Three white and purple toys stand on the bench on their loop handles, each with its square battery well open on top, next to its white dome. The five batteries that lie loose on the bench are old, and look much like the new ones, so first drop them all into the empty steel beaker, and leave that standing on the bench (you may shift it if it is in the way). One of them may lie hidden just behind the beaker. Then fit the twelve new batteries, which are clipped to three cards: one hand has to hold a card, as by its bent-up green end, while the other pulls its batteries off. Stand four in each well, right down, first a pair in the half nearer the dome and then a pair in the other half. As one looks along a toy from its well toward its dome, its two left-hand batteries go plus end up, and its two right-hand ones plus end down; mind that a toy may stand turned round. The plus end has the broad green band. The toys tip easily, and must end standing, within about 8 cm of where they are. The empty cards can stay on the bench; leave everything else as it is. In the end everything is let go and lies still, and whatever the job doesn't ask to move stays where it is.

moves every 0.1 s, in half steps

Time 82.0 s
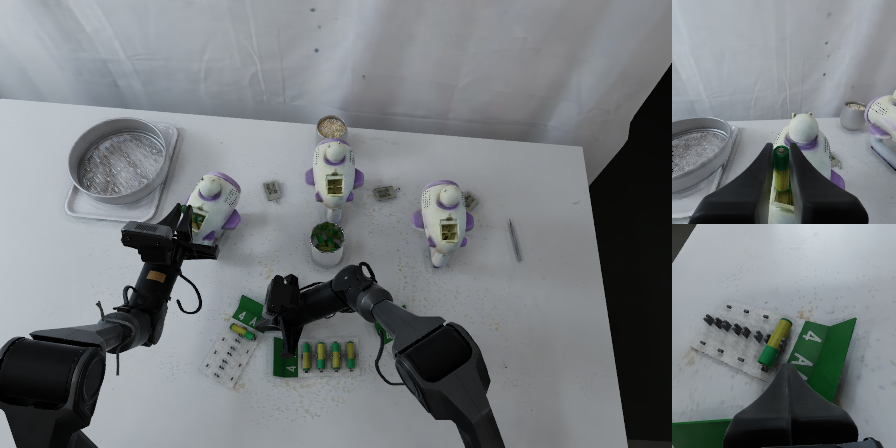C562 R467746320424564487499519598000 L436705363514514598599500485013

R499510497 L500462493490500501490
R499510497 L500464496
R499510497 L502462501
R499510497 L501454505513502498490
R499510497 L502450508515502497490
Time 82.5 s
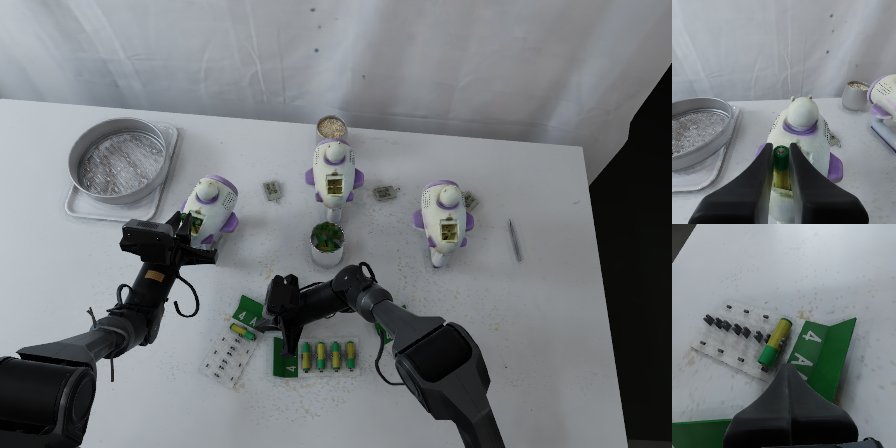C562 R467746320424564487499519598000 L436709361514526596599501486013

R499510497 L502444508518500497490
R499510497 L502442508519500495490
R499510497 L502448508518500497490
R499510497 L502460508515500497490
R499510497 L502470508511500497490
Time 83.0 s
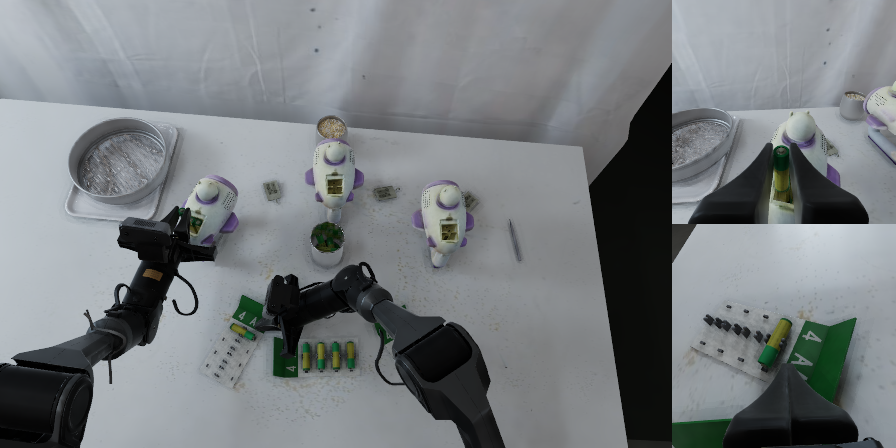C562 R467746320424564487499519598000 L436704361514520597599501485013

R499510497 L501482505507500500490
R499510497 L500490504
R499510497
R499510497
R499510497
R499510497
R499510497 L496508495
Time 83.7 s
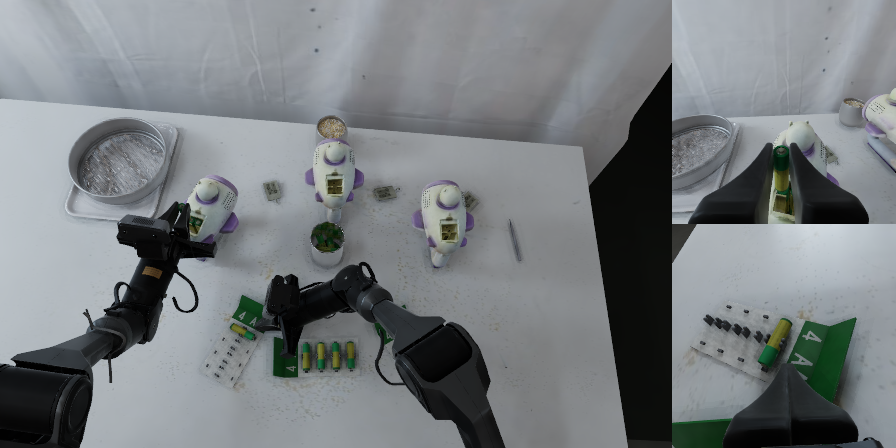C562 R467746320424564487499519598000 L436702362514518597599501485013

R499510497 L493514489500498500490
R499510497 L493518489
R499510497 L494528490
R499510497 L494536490495498501490
R499510497 L495540488493498500490
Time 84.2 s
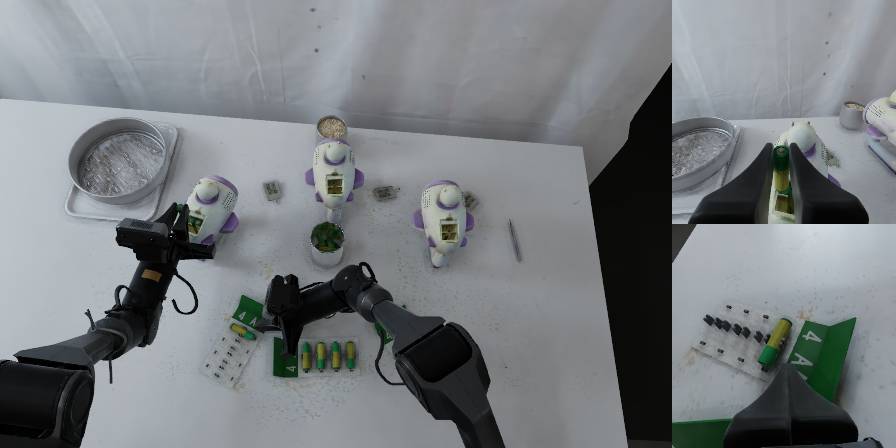C562 R467746320424564487499519598000 L435702361514515598599500486013

R499510497 L494542487493498500490
R499510497 L494544490495498501490
R499510497 L498552496
R499510497 L502560501495502501490
R499510497 L503552499493502500490
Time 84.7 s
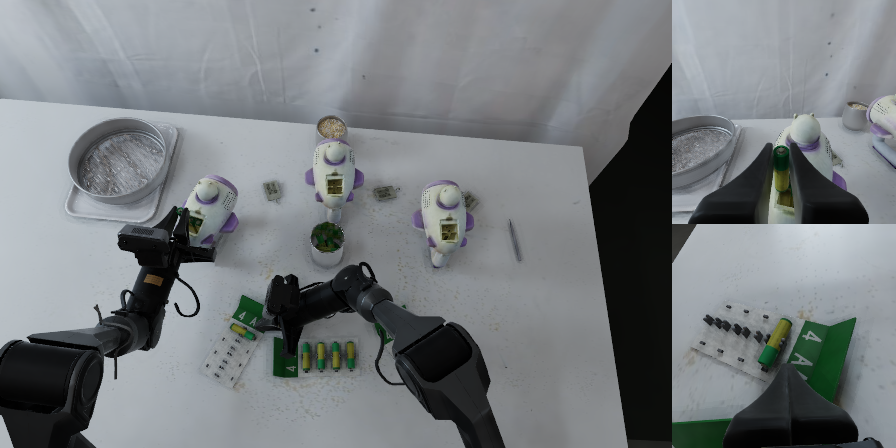C562 R467746320424564487499519598000 L435705362513511599599500487013

R499510497 L503550495487502502490
R499510497 L500550493485502503490
R499510497 L500550491482500503490
R499510497 L500550491482500503490
R499510497 L502552492482502503490
R499510497 L502548492483502502490
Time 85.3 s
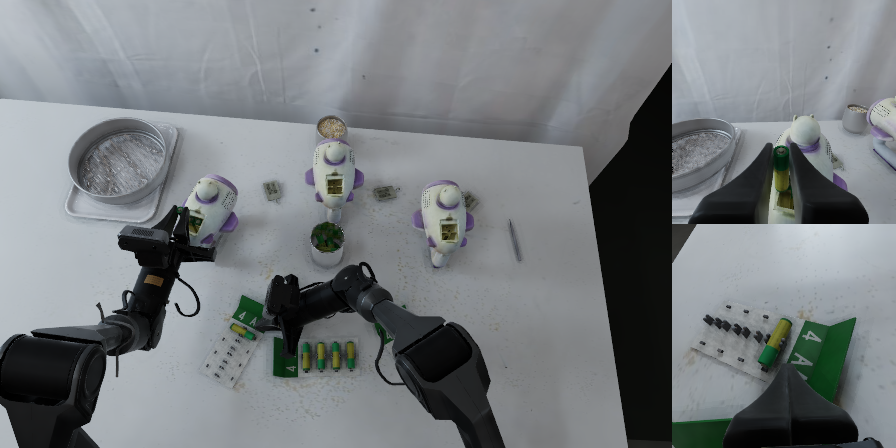C562 R467746320424564487499519598000 L435705362513509599599500487013

R499510497 L500544491485500503490
R499510497 L502544492485500503490
R499510497 L500542493485500503490
R499510497 L500542493485500503490
R499510497 L500542493485500503490
R499510497 L500542493485500503490
R499510497 L500540493485500503490
R499510497 L500542493485500503490
R499510497 L500542493485500503490
R499510497 L498540492485500503490
R499510497 L498540492485500503490
R499510497 L500542493485500503490
R499510497 L500500500500500500490
R499510497
R499510497 L500506500
R499510497 L501508498
R499510497 L501500498
R499510497 L503492499
R499510497 L503488499
R499510497 L501480498
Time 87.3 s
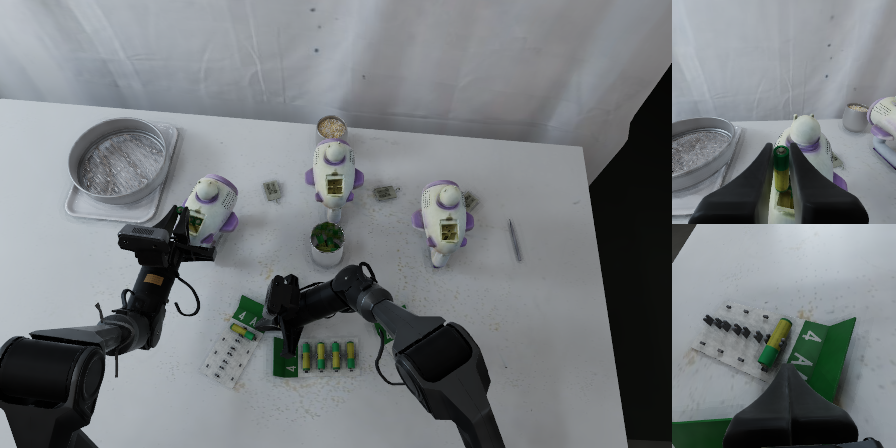C562 R468746320424564487499519598000 L435705362513511598599500487013

R499510497 L501480494496500500490
R499510497 L502478492495500501490
R499510497 L504480489492500502490
R499510497 L503480486492500502490
R499510497 L503480490
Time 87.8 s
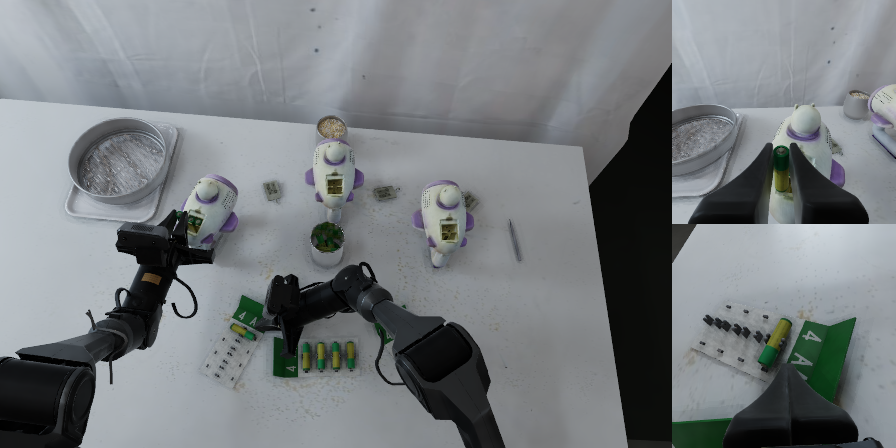C562 R468746320424564487499519598000 L434706360512521597599500487013

R499510497 L503474495
R499510497 L504470498507502500490
R499510497 L504470498508502498490
R499512497 L503472499508500498490
R499510497 L503474499508500498490
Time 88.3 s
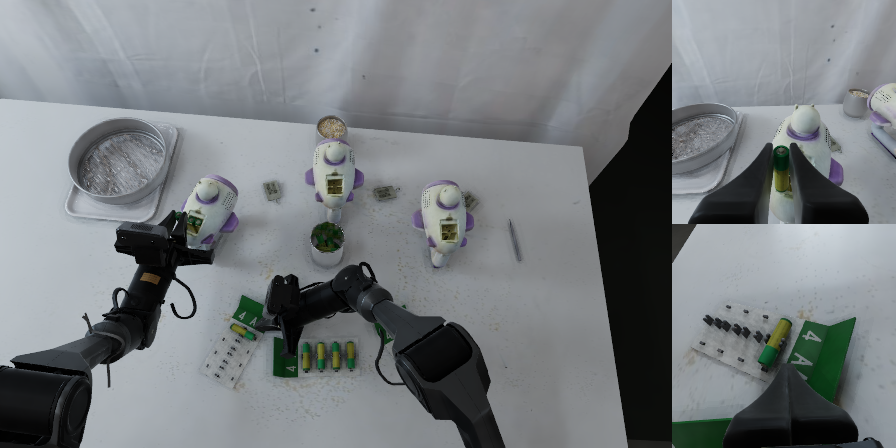C562 R468746320424564487499519598000 L434705359512522597599500487013

R499510497 L503480499507502500490
R499510497 L502484501505500499490
R499510497 L502490501
R498510496 L502492501
R498510496 L502494501
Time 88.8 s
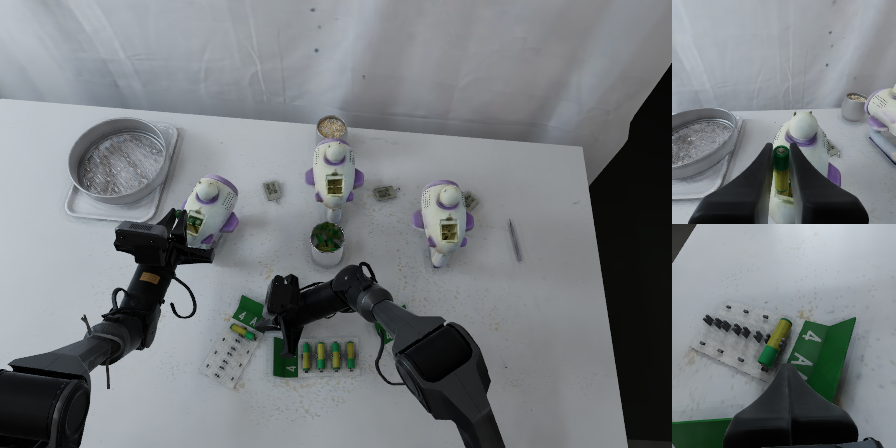C562 R468746320424564487499519598000 L435703359513520597599500487013

R499510497
R499510497
R499510497
R499510497
R499510497 L503502499500502500490
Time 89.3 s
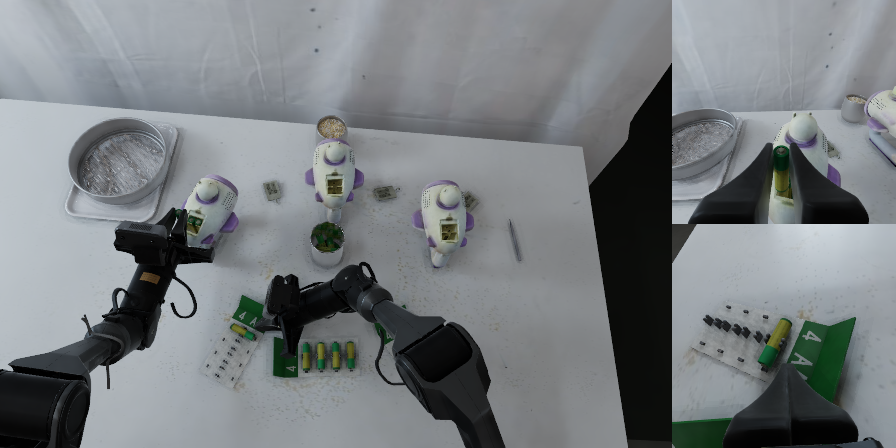C562 R468746320424564487499519598000 L435703359513520597599500487013

R499510497 L506504501502504501490
R498510496 L507510500
R498510496 L505518499
R499510497 L502528497
R499510497 L501532494
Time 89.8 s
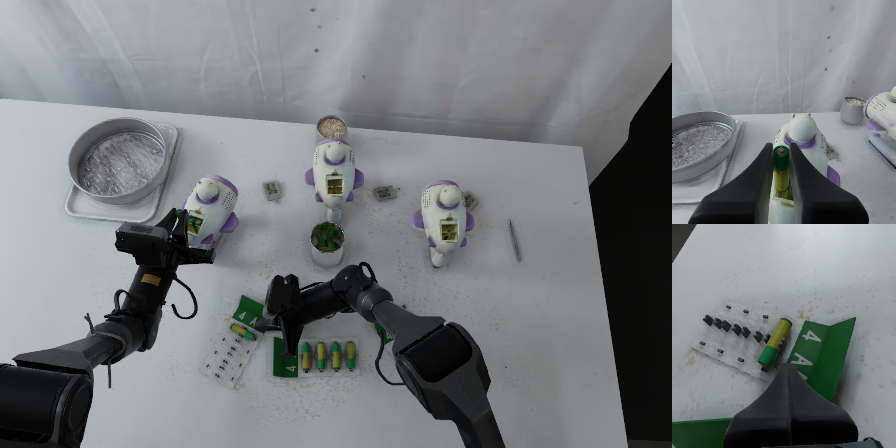C562 R468746320424564487499519598000 L435704359513517598599500487013

R499510497 L500534496
R499510497 L499534497
R499510497 L502544501
R499510497 L504550505
R498510496 L502544504495502501490
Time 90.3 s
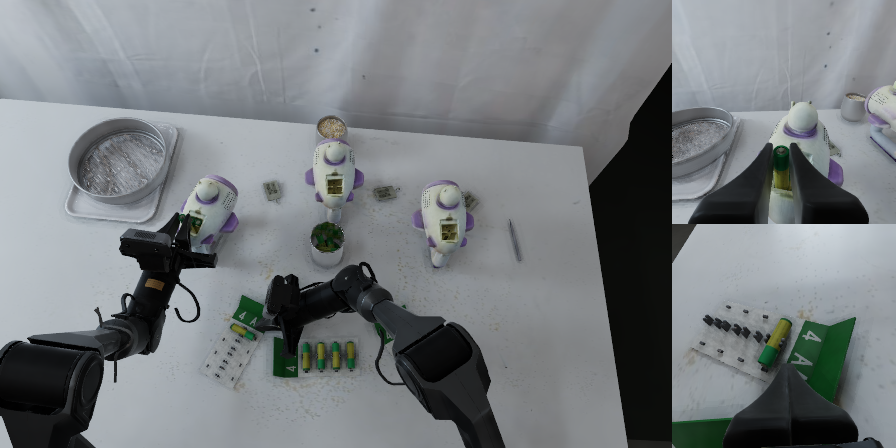C562 R468746320424564487499519598000 L435709360514517598599500486013

R498510496 L503534499492504502490
R499510497 L501518498
R499510497 L501514498
R499510497 L501514498
R498510496 L501514498
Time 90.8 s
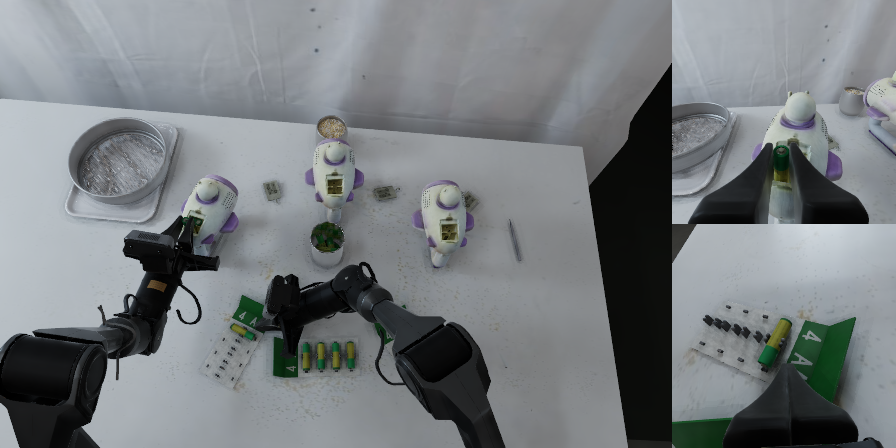C562 R468746320424564487499519598000 L436711360515518597599500484013

R498510496 L498512499
R499510497 L498510499
R499510497 L498506499
R499510497 L498504499
R499510497
R499510497
R498510496
R498510496
R499510497
R499510497 L498502499500498500514
